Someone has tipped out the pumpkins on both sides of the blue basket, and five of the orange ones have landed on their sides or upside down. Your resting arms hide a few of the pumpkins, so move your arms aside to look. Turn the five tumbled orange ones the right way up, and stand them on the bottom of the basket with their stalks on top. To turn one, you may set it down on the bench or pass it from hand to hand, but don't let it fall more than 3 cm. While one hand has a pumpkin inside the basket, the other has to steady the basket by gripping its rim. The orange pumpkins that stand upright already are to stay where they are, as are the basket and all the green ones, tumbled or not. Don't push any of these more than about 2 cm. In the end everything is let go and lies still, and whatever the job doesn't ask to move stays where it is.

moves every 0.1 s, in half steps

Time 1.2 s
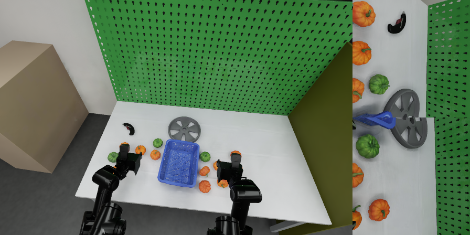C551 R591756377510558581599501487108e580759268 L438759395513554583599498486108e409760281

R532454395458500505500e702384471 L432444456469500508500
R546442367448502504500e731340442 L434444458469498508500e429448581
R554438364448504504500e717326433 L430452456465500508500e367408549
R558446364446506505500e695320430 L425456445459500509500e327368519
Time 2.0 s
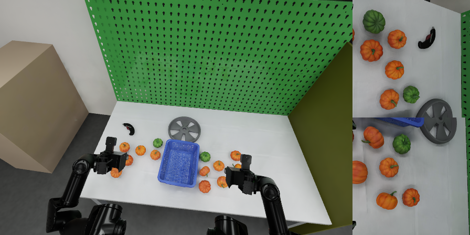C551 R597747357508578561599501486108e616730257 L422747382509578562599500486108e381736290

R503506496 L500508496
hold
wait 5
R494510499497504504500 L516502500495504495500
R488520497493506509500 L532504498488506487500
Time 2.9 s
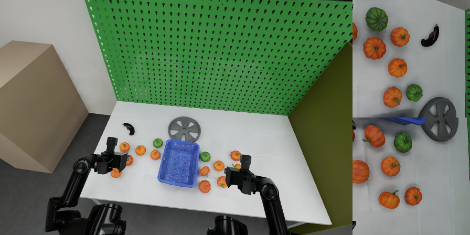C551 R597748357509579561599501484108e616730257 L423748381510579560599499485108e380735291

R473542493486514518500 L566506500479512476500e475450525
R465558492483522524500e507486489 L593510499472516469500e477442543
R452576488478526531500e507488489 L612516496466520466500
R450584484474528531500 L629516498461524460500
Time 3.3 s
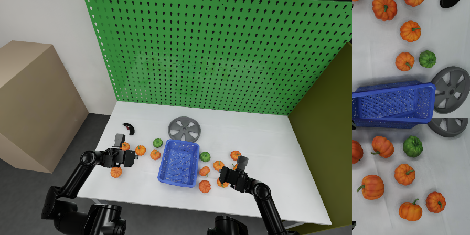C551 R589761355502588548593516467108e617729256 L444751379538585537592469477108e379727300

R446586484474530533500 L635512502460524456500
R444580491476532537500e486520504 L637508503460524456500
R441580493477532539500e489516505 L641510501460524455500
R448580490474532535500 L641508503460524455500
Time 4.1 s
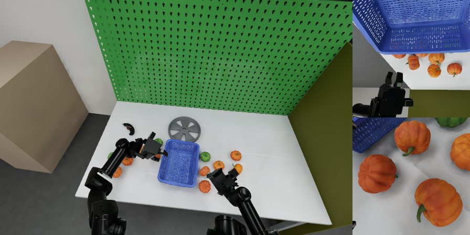C551 R568793350472594521554533423108e608740257 L497756377584547474545412489108e412735330

R468542500488518520500 L581502502477514475500
R474528501492512515500 L557500505484508484500e567482536
R486512504497506508500e503498508 L527496507493502491500e529484521
R493504505e511492507 L509496505
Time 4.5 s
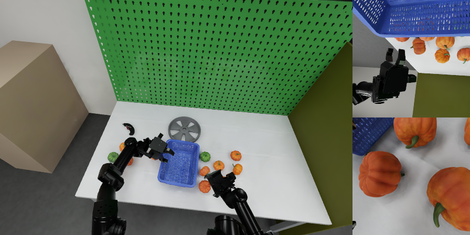C551 R563799350465592518545533417108e605743257 L507757378587535465536407496108e424734336

R502496504 L502494502
R501496506 L502496500
R499496504 L502496500
R500498504
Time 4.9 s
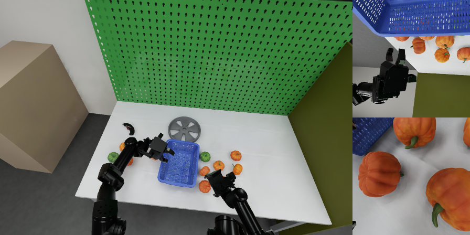C551 R564799350465592518545533417108e606743257 L507757378587535465536407496108e424734336

hold
hold
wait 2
R497512504
R493522507
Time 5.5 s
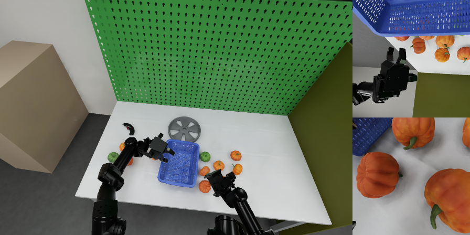C551 R563800351465592518545534417108e605743258 L507757378587535465535407496108e424734336

R485544512
R480558517
R480562519e481518526
R480558521e481518526
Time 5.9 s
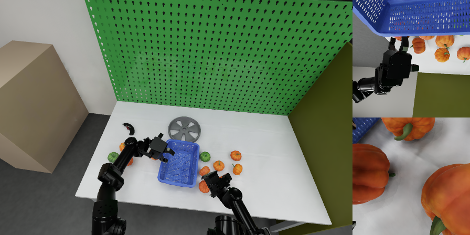C551 R560812353465592518545533417108e602746262 L507757378587535465535407496108e424734336

R488542516
R487528512
R493512507
R496504502
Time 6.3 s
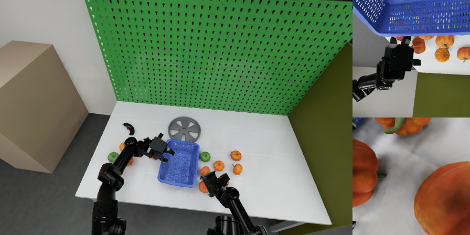C551 R559817355465592518545533417108e600748264 L507757378587535465535407496108e424734336

hold
hold
hold
R498500500500500500460
R498500500500500500460
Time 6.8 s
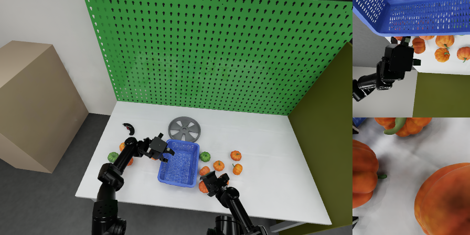C551 R559816355465592518545534417092e600748264 L507757378587535465535407496108e424734336

R500500500500500500460
R500500498500500500460
R500502498500500500460
R500502498500500500460
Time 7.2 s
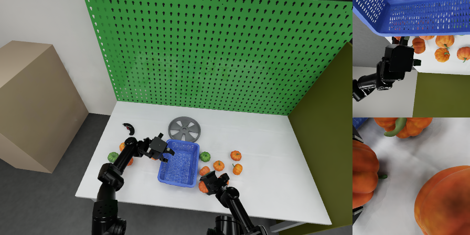C551 R559816356465592519545534418082e600748264 L507757378587535465535407496108e424734336

hold
R500492498
R500484498
R503460496
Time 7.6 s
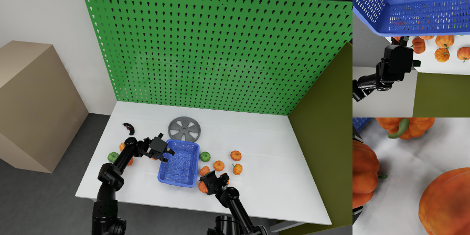C551 R558815355465592518545534418082e600748264 L507757378587535465535407496108e424734336

R509440491
R501416494510494497490
R493402495516488496490
R476390505527480493490
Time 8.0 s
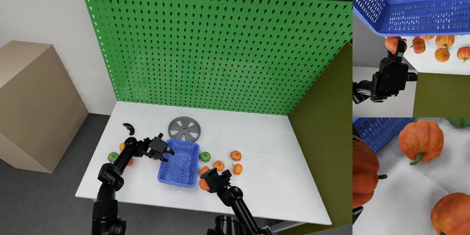C551 R557797355466591524550540423082e604744261 L507757378587535465535407496108e424734336

R465386514537476489490
R449388524545470490490
R443392531551466488490
R438402538557462485490
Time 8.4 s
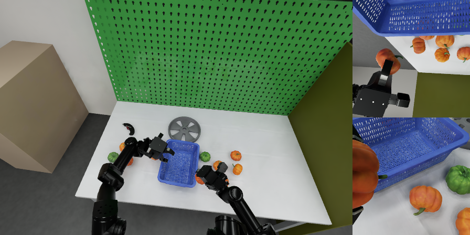C551 R547775360465582545568556452082e607741261 L507757378587535465535407496108e424734336

R432408541559460487490
R430424541559460487490
R430430541561460485490
R430446541561460485490
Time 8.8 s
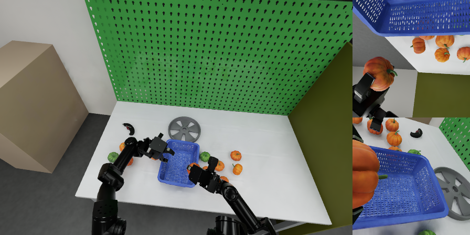C551 R532761368456562565581558500082e607742266 L507757378587535465535407496108e424734336

R428454541561460487490
R430478541559462487490
R430494541559462487490
R438514536553466487490
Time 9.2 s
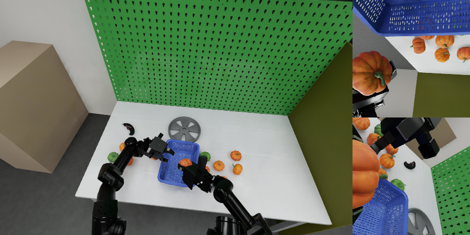C551 R518758375440537571579541545082e603745270 L507757378587535465535407496108e424734336

R446520533547470488490
R461518525533480492490
R474510519522488495490
R487500512512494499490
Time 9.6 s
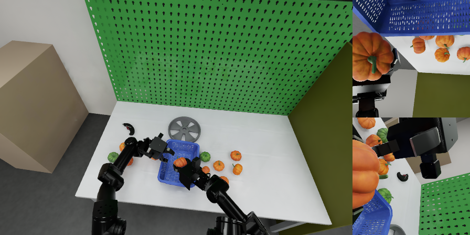C551 R511762379432526569573526563082e600747273 L507757378587535465535407496108e424734336

R497498506
R500494504
R500496502
R500496502
R500496502
R500496502
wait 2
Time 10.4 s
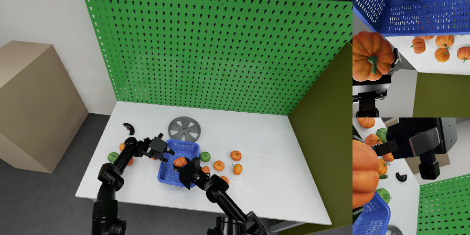C551 R510762379432525569573525563082e600748273 L507757378587535465535407496108e424734336

hold
L508504497
L518506496
L535514488
L546518480
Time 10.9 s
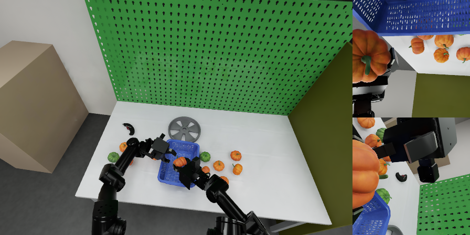C551 R510762379432525569573525563082e600748273 L511758377587535466536407495108e426735336

L549520476e507510495
L547520476e504504498
L532520480
L523510487
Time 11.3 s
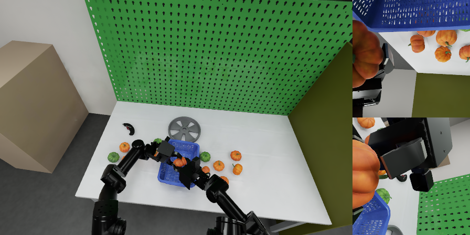C551 R510762379432525569573525563082e600748273 L519761374587535466535407496108e427737335

L513508492
L505506495
L501504496e496494502
L500502498e494494503
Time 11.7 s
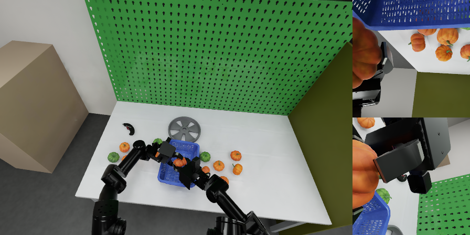C551 R510762379432525569573525563082e600748273 L520762373587534466535406496108e428737335

L498504498
hold
hold
hold
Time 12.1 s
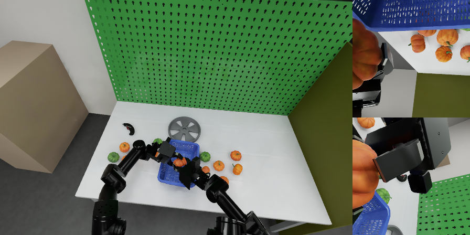C551 R510762379432525569573525563082e600748273 L520762373587535466535407496108e427736335

L500502498500502500465
L500500500500500500465
L502500502500500500472
L502498500500500500489
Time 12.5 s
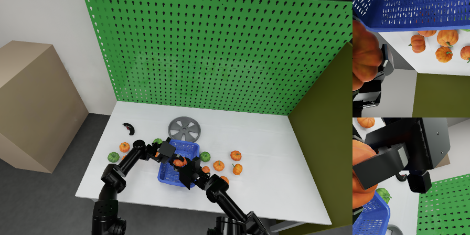C551 R511762379432525569573525563082e600747273 L520762373587535465535407496083e427736335

L500500498500500500491
L502500498500500500491
L502500498500500500491
hold
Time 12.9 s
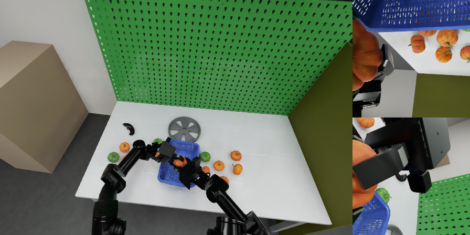C551 R511762379432525569573525563082e600747273 L520762373587535466536407496083e427736335

hold
hold
hold
R498500498500500500519
R498500498500500500519
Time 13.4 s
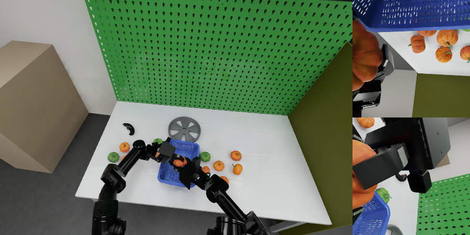C551 R511762379432525569573525563083e600747273 L520762373587535466536407495083e427736335

R498502500500500500516
R502502502500500500505
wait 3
R504500498 L496500502
R507498493 L494500503
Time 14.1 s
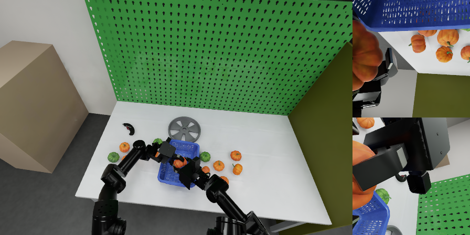C551 R511761379432524569573525564100e600747273 L520762373587535465535407496083e427736335

R524498479496504500500 L489498507504502501490
R538500465494506501500 L483496510508504503490
R558520451484516498500 L484500520523508507490e491466521
R572540443471528497500 L487508524538512513490e489460524
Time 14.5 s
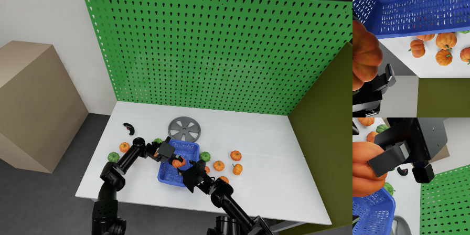C551 R518761375436527572577528558100e605744267 L518763374585539465537408488082e427734337

R577564438460538499500 L493516525557520521490
R579582438452546500500 L503520524567526522490
R577588438448548500500 L513516523571528520490
R573584439448548502500e487504443 L515516522573528521490e481472512
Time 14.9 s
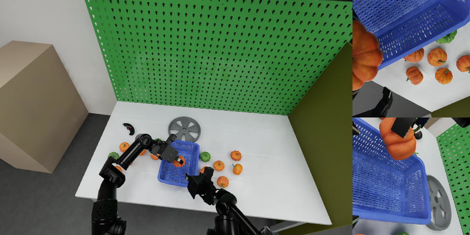C551 R537776364465554577591540514100e608740255 L518770380570569480546435439082e426729340

R559580454456542501500e475518459 L512524519571528523490e475468511
R540578467464536502500 L504534518572528527490
R517570492478522503500 L506530515565528524490
R501560512488512503500 L507526511559526523490
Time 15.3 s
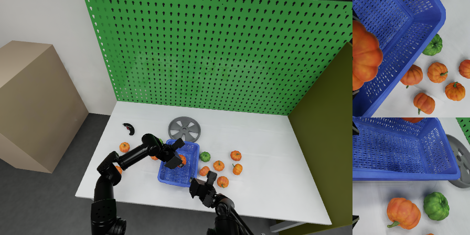C551 R544790359480569569590540486100e603744250 L519777385555583507540481410082e423725341

R492542517494504501500 L505518507542518517490
R490524517 L504512501528512511490
R494508513 L499506506515506504490
R497502504
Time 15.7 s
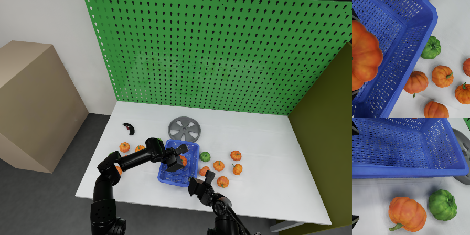C551 R543795362481571568590540484100e600747253 L520780385550585517533499406082e422725341

L497498504
L499496504
L499496504
hold
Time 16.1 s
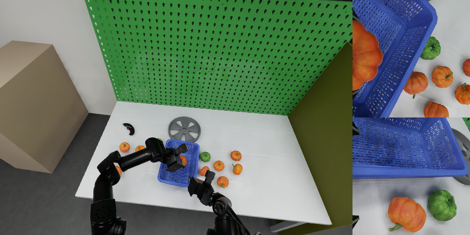C551 R543795362481571568590540484100e600747253 L520779386550585518533500406082e422725341

hold
hold
hold
R496500500500500500460 L500502500
R494500501500500500460 L500506500
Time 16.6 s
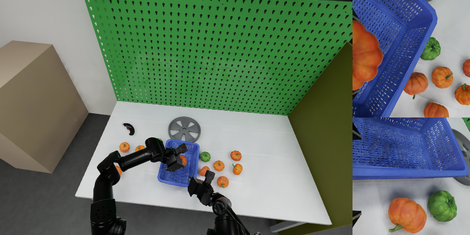C551 R543795362481570568590540484091e600747253 L520779386550585518533500406082e422724341

R494500503500500500460 L502510500
R499500504500500500460 L504514501
R500500502500500500460 L506518501
R500500502500500500460 L506520499
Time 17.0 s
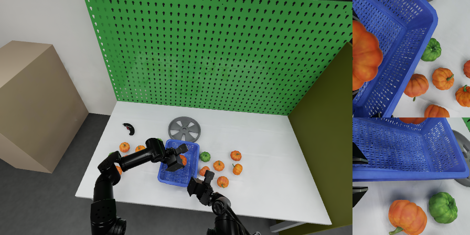C551 R542795362480570568590540484025e599748253 L521781387550584518533500406082e423725341

R500500500500500500468 L506522497
R502500500500502500482 L506522497
R502500500500502500485 L510528499
R500500502500500500485 L510532501
